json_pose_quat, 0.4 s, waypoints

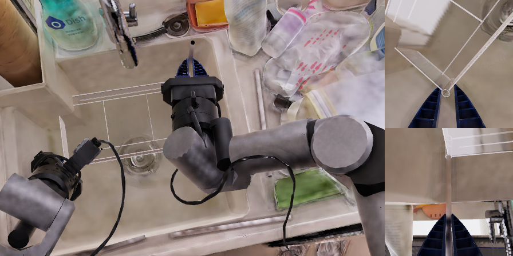R 572 -47 37, 85 -11 -52, 14 99 3, 8. L 425 278 -95, 43 2 -90, -73 -58 -36, 20. Camera 188 22 910, 26 -5 -96, -19 -98 0
{"right": {"position": [0.572, -0.047, 0.037], "rotation": [0.490, 0.071, 0.868, -0.021], "gripper": 0.008}, "left": {"position": [0.425, 0.278, -0.095], "rotation": [0.112, -0.867, 0.446, -0.190], "gripper": 0.020}}

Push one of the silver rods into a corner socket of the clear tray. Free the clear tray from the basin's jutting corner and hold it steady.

{"right": {"position": [0.571, -0.074, 0.038], "rotation": [0.485, 0.094, 0.869, 0.029], "gripper": 0.000}, "left": {"position": [0.426, 0.262, -0.057], "rotation": [0.162, -0.857, 0.458, -0.171], "gripper": 0.000}}
